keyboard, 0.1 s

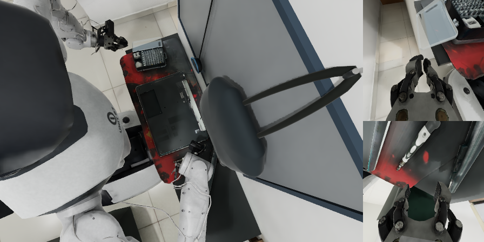R 33 905 -88, -6 99 -13, 91 1 -41, 64. L -305 975 583, 90 42 9, 10 0 -100, 0. Camera 967, 0 99 16, 100 0 0

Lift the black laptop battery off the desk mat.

R> d4 f1 s5 q1 z9 L> d4 f7 w1
